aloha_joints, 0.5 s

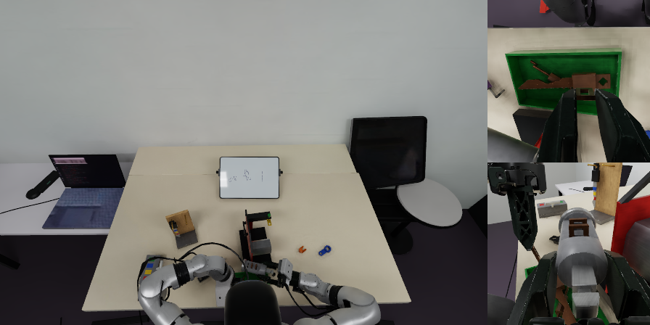R joints -48 -82 89 -19 63 -40 20, 229 -46 118, 32 94 -7, 95 -33 -3, 36. L joints -82 62 -73 -24 3 -27 -67, 189 48 92, -11 -29 -95, 5 95 -30, 15. Camera -55 12 1009, 67 -2 -75, -5 -100 -2
[-1.431, 1.082, -1.275, -0.415, 0.048, -0.469, -1.162, 0.18, -0.834, -1.432, 1.553, -0.325, 1.103, -0.705, 0.342, 0.44]

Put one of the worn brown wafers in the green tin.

[-1.310, 1.017, -1.332, -0.356, 0.251, -0.508, -1.055, 0.00, -0.834, -1.432, 1.553, -0.325, 1.103, -0.705, 0.342, 0.00]
